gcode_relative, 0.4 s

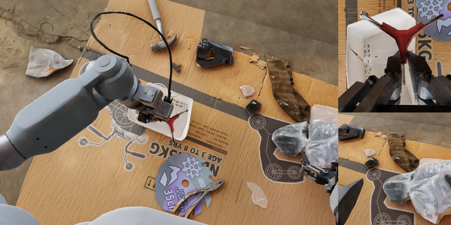R 423 -323 232, 79 22 -57, 26 -97 0, 101. L 410 125 198, 8 -36 -93, -99 11 -13, 10. Camera 97 22 1197, 32 9 -94, 26 -97 0

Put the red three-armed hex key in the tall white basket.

T2 G91 G1 X32.9 Y14.9 Z-9.2 A1.6 B-2.8 C-1.2 S0.0
